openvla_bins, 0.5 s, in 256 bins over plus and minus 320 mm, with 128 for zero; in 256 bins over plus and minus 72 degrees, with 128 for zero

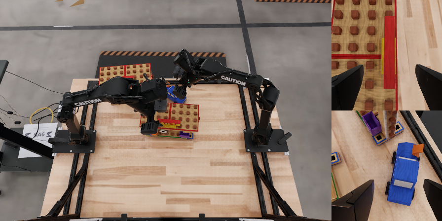R 63 -124 999, -44 18 88, 43 -82 38, 53. L -18 30 793, 52 39 76, -9 91 -41, 56. Camera 1050, -1 -42 -91

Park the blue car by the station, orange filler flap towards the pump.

132 138 160 130 136 144 166 128 128 128 128 128 128 180
